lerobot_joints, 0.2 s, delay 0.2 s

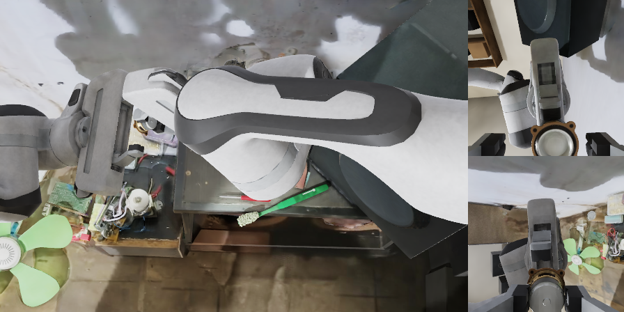R joints -23 51 66 -119 31 169 36, 506 127 251, 0 83 -56, -1 -56 -83, 27. L joints 16 51 -9 -114 -89 61 30, 501 147 241, -1 -82 57, 100 3 6, 64. Camera 189 -31 959, 36 4 -93, 11 -99 0
{"right_j1.pos": -23.3, "right_j2.pos": 51.1, "right_j3.pos": 65.9, "right_j4.pos": -118.9, "right_j5.pos": 31.5, "right_j6.pos": 169.5, "right_j7.pos": 35.9, "right_grip.pos": 35, "left_j1.pos": 16.0, "left_j2.pos": 50.7, "left_j3.pos": -9.2, "left_j4.pos": -114.4, "left_j5.pos": -88.7, "left_j6.pos": 60.8, "left_j7.pos": 30.4, "left_grip.pos": 82}

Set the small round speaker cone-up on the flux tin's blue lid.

{"right_j1.pos": -22.8, "right_j2.pos": 50.5, "right_j3.pos": 65.4, "right_j4.pos": -118.8, "right_j5.pos": 31.2, "right_j6.pos": 169.2, "right_j7.pos": 36.3, "right_grip.pos": 22, "left_j1.pos": 16.0, "left_j2.pos": 51.6, "left_j3.pos": -9.2, "left_j4.pos": -113.8, "left_j5.pos": -88.6, "left_j6.pos": 60.3, "left_j7.pos": 30.0, "left_grip.pos": 85}
